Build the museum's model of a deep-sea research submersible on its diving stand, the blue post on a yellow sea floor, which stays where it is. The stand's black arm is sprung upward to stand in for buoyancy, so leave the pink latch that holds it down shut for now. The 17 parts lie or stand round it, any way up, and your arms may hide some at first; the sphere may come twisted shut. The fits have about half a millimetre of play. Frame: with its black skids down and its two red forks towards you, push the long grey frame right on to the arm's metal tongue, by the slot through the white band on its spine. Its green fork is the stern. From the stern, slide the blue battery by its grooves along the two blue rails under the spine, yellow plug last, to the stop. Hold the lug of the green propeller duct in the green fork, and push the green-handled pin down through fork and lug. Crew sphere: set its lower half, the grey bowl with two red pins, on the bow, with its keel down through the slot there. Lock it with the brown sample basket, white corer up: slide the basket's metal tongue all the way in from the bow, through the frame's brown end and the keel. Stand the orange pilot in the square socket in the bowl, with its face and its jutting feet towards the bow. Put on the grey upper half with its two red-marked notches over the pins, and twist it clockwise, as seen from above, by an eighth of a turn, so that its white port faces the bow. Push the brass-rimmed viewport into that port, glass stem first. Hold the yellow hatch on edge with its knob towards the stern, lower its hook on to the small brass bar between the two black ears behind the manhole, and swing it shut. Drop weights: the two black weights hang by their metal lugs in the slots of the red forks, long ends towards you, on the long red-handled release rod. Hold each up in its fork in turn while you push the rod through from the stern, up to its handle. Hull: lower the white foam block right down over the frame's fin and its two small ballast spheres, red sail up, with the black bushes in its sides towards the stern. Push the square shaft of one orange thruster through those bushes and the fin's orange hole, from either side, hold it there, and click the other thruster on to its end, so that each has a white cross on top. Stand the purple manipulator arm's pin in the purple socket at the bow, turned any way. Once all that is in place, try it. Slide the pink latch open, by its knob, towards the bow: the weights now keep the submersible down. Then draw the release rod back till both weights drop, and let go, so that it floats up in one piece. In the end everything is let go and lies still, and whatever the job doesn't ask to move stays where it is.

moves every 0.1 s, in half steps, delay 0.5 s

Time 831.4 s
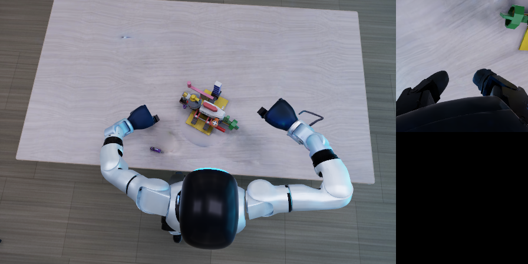C577 R566700311513597523412501548032e587652250 L449735319491595531596500527025e435682266

L568448490501502474490
L569448488501502474490
L567450488501502476490
L569450488501502476490
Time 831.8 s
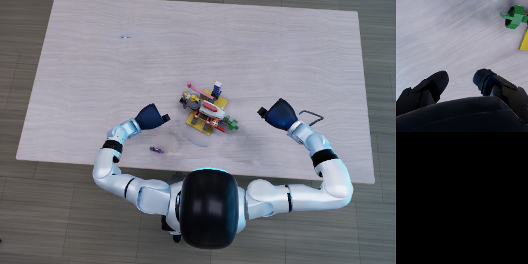C577 R566700311513597523412501548032e587652250 L465724315509595530596484524025e432680262

L573450486501502474490
L569450488501502474490
L569450488499502474490
L569450486499502474490
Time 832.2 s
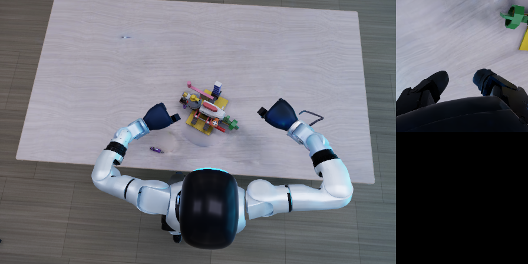C577 R566700311513597523412501548032e587652250 L476717313522593529593471523025e431680261

L567450486501504474490
L565452486501504476490
L559456487501502478490e522532505
L553460487499502482490e522530505
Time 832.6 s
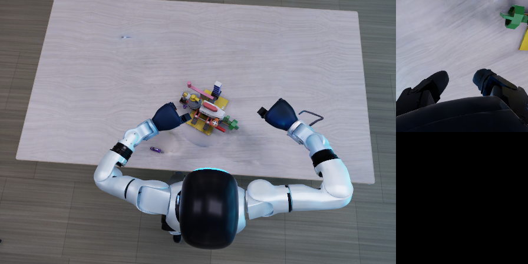C577 R566700311513597523412501548032e587652250 L487710311535590527589459522025e433683261

L541466490501502484490
L524476495502502492490
L522480495502502492490
L522482493500502492490
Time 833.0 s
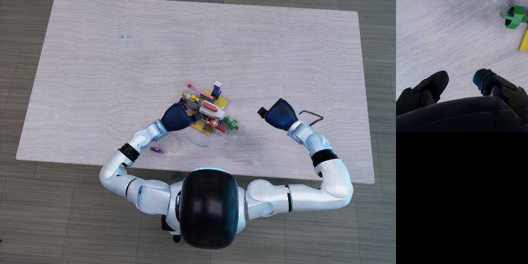C577 R566700311513597523412501548032e587652250 L499703309547584526583447521025e435687262

L524482493499502490490
L520482493500502492490
L518484493500502492490
L518484493500502492490
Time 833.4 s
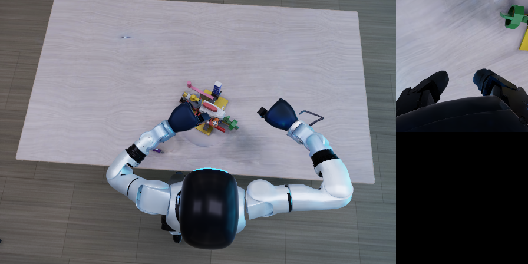C577 R566700311513597523412501548032e587652250 L504699308552581526579443520025e438690263

L520484493502502492490
L516484493502502494490
L510488493
L506492496
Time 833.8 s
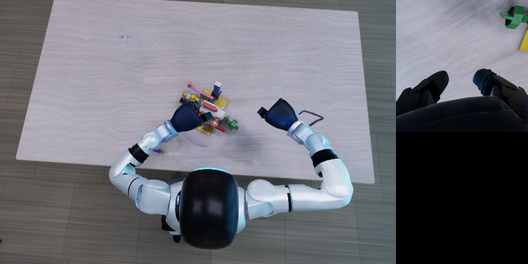C577 R566700311513597523412501548032e587652250 L507697307555579525577440520025e440692263

L504494496
L504494496
L504494496
L504494498
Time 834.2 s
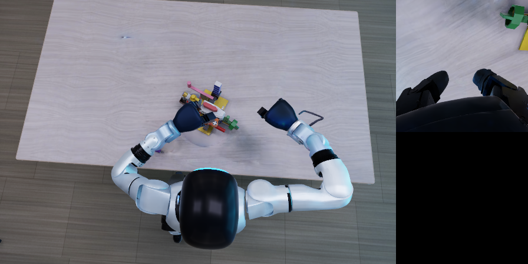C577 R566700311513597523412501548032e587652250 L509696307558578524576438520025e441693264

L504494496
L504492496
L504492498
L504492496
L502494498
L502494498
L504494498
L502494498
L502494498
L502494498
L502494498
L502494498
L502494498
L502494498
L502494498
L502494498
L502496498
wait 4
R490500499493504510500
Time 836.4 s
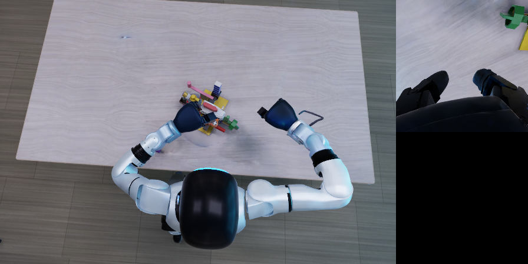C577 R566700311513597523412501548032e587652250 L509695306559577524575437520025e441693264

R480500497483510523500
R470500498478514533500
R466498500476514535500
R466498500476514535500
R466498498476514535500
R468498496474514536500
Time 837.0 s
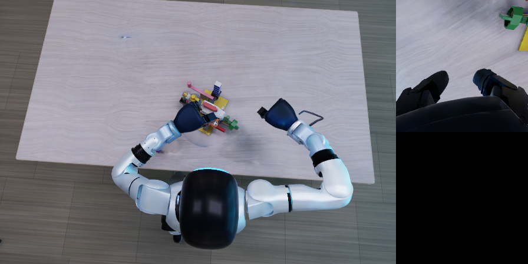C577 R565701311509598518413499550032e587653251 L510695306559577524575437519025e441693264

R468498498474514536500
R468498498474514536500
R466498498476514535500
R468500498476514535500
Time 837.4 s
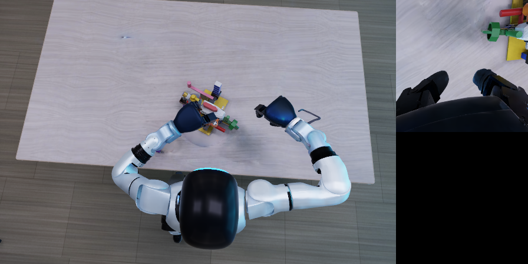C577 R559701311490599504420489558032e587654253 L510695306559577524575437519025e441693264

R468502498474514536500
R470500498474514536500
R470500498474514536500
R470500496474516536500
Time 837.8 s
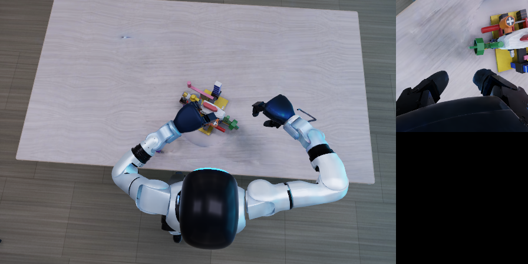C577 R554700311470595492428483567032e587656255 L510695306559577524575437519025e441693264

R468500496474514536500
R468500496472514536500
R464500496474512536500
R468500498474514536500
